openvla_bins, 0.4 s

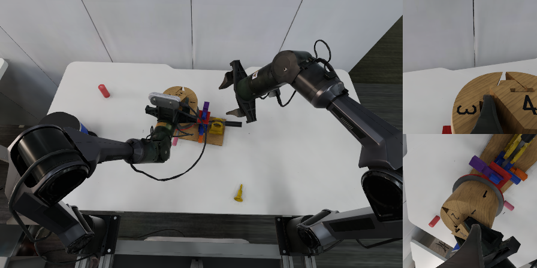R 77 -101 594, -47 14 87, 27 96 -1, 71. L -79 -114 680, 18 -73 66, 98 19 -6, 54. Camera 765, 2 -44 -90

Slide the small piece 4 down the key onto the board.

128 128 128 128 128 128 182 128 128 128 128 127 126 178
